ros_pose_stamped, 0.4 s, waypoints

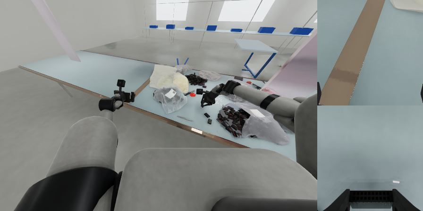R 562 -285 47, 15 27 -95, 95 -29 7, 37. L 580 281 125, 88 -15 -44, -17 -99 0, 89. Base. Camera 62 58 534, 70 0 -71, 0 -100 0
right_pose: {position: {x: 0.5622, y: -0.2852, z: 0.0466}, orientation: {x: -0.792, y: -0.591, z: -0.142, w: 0.062}}
right_gripper: {position: 0.0369}
left_pose: {position: {x: 0.5804, y: 0.2809, z: 0.1255}, orientation: {x: 0.847, y: -0.072, z: 0.525, w: 0.045}}
left_gripper: {position: 0.0892}
base: {forward: 0.0000, left: 0.0000, turn_left: 0.000}

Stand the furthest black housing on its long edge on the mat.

right_pose: {position: {x: 0.5708, y: -0.2659, z: 0.0460}, orientation: {x: -0.781, y: -0.557, z: -0.250, w: 0.134}}
right_gripper: {position: 0.0000}
left_pose: {position: {x: 0.5805, y: 0.2811, z: 0.1253}, orientation: {x: 0.847, y: -0.071, z: 0.525, w: 0.045}}
base: {forward: 0.0000, left: 0.0000, turn_left: -0.001}
